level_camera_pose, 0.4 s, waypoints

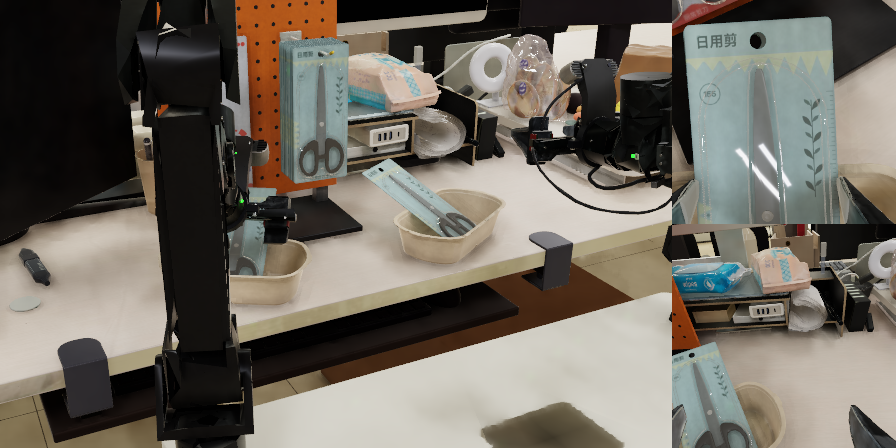R 278 347 1100, -48 13 87, 88 10 47, 88. L -128 456 1009, 7 67 74, 100 0 -9, 79. Camera 517, 0 40 92, 100 0 0
R570587525452513587588510547088 L468614502507567574600500491079

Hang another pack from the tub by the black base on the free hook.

R570587525452513587588510547089 L470599502498554584600503501069
